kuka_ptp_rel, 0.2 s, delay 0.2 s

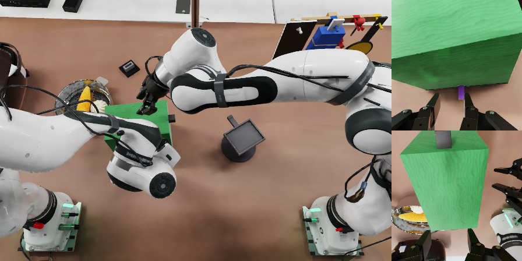R joints 35 23 31 -100 16 149 133, 309 183 304, -7 57 -82, -99 -11 1, 57. L joints -62 -2 -19 -146 41 123 -112, 184 176 148, 51 30 -81, 10 -95 -28, 37. Camera -151 -7 1105, 42 0 -91, 2 -100 1

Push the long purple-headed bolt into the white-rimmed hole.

R: PTP_REL {A1 -0.06, A2 0.09, A3 0.08, A4 0.10, A5 0.03, A6 -0.09, A7 0.00}
R: GRIP(56.4)
L: PTP_REL {A1 0.01, A2 0.01, A3 0.03, A4 -0.03, A5 0.05, A6 0.14, A7 0.12}
L: GRIP(37.6)
